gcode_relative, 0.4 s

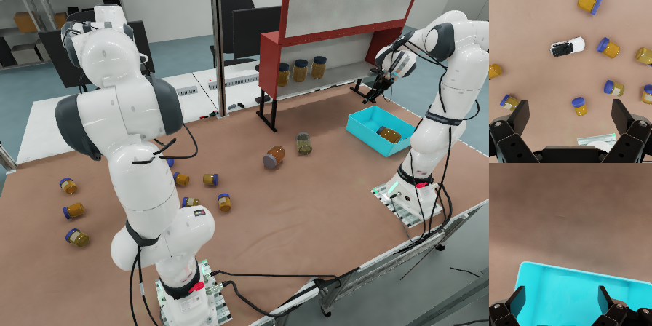R 508 -742 178, 26 21 -94, 23 -96 -15, 88. L 540 516 419, -5 7 -100, -24 -97 -6, 88. Camera -399 491 950, 66 -31 -69, -42 -91 1

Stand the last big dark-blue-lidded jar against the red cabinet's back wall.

T1 G91 G1 X-91.1 Y-32.7 Z-15.0 A-5.9 B21.8 C0.1 S88.2
